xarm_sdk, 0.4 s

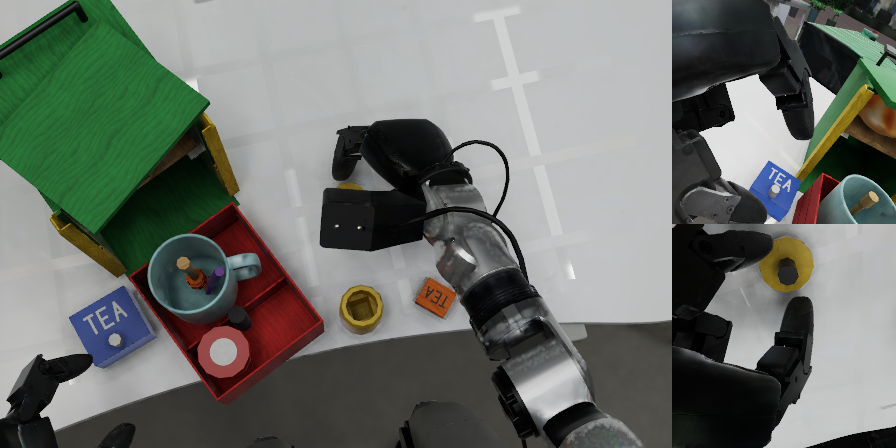R 371 -26 30, -13 48 -87, 97 25 0, 38, tips -9 64 130, -7 111 129, -47 46 60. L 200 232 180, 46 -49 -74, -88 -31 -35, 55, tips -2 -51 129, -2 -115 136, -43 -44 60. Camera 124 45 951, 23 -5 -97, -20 -98 0
right.set_servo_cartesian([371.3, -26.2, 29.7, -179.8, -29.8, 104.4])
right.set_gripper_position(327)
right.move_thumb(-9.3, 63.7, 130.2)
right.move_index(-7.2, 110.8, 128.9)
right.move_middle(-46.5, 45.6, 60.5)
left.set_servo_cartesian([200.0, 232.1, 179.6, -154.8, -35.5, -85.7])
left.set_gripper_position(496)
left.move_thumb(-1.5, -51.3, 129.5)
left.move_index(-1.9, -115.1, 136.2)
left.move_middle(-43.1, -43.6, 59.7)

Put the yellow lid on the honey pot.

right.set_servo_cartesian([369.2, -22.6, 21.2, -179.4, -30.2, 103.7])
right.set_gripper_position(0)
right.move_thumb(-8.4, 69.8, 129.0)
right.move_index(-5.9, 105.3, 127.9)
right.move_middle(-46.5, 45.6, 60.4)
left.set_servo_cartesian([200.0, 232.1, 179.5, -154.9, -35.5, -85.6])
left.set_gripper_position(554)
left.move_thumb(-1.5, -51.5, 129.5)
left.move_index(-1.8, -114.7, 136.2)
